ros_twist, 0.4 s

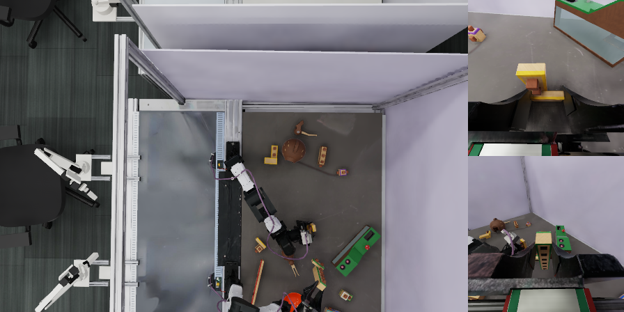R 398 -245 259, 60 78 17, 80 -60 -3, 31. L 399 -34 25, 95 19 -24, 19 -98 1, 63. Camera 56 289 2009, -3 2 -100, 100 1 -3

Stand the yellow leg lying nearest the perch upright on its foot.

right_twist: {linear: {x: 0.000, y: 0.000, z: 0.000}, angular: {x: 0.00, y: 0.00, z: 0.00}}
right_gripper: {position: 0.000}
left_twist: {linear: {x: -0.001, y: 0.000, z: 0.005}, angular: {x: -0.01, y: -0.03, z: 0.02}}
left_gripper: {position: 0.089}
